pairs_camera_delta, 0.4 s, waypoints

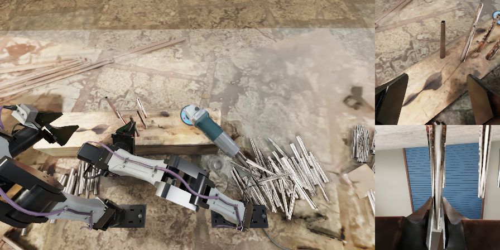R -213 3 729, 13 -53 84, -98 -20 3, 12. L -435 -17 677, 56 -64 52, 82 51 -25, 86. Camera 808, -1 -42 -91

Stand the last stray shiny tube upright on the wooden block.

R: position x=+1 y=+10 z=+27 rotation rx=+0.2 ry=+3.0 rz=-2.0 grip=-12 | L: position x=+0 y=+0 z=+0 rotation rx=-0.2 ry=+0.2 rz=+0.0 grip=+1
